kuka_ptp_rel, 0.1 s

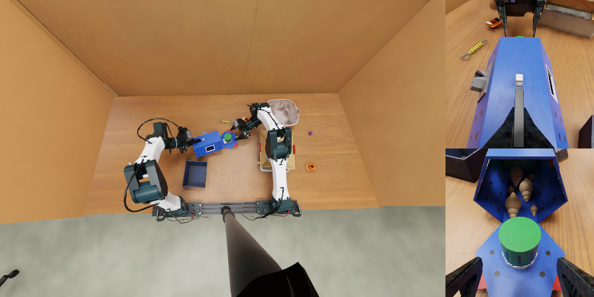R joints 9 148 123 -82 -57 -109, 416 -43 66, -28 81 -52, 95 31 -2, 70. L joints 12 101 63 -43 60 79, 347 175 131, 26 -84 -48, -95 -31 2, 6. Camera 19 35 896, 35 -1 -94, -2 -100 0

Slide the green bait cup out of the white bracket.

R: PTP_REL {A1 0.52, A2 -0.55, A3 -1.67, A4 1.74, A5 -0.14, A6 0.93}
R: GRIP(69.7)
L: GRIP(0.0)
